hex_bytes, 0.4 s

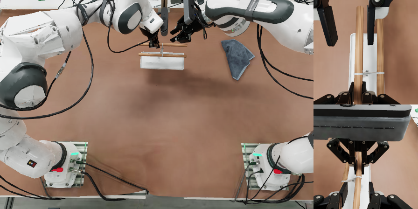R 66 725 579, -72 69 1, 2 0 100, 40. L -9 785 577, 28 96 0, -4 1 -100, 15. Camera 1029, -1 95 32, 100 1 0

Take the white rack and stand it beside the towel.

7FE8007F48008008008DF803808806800800800FFE
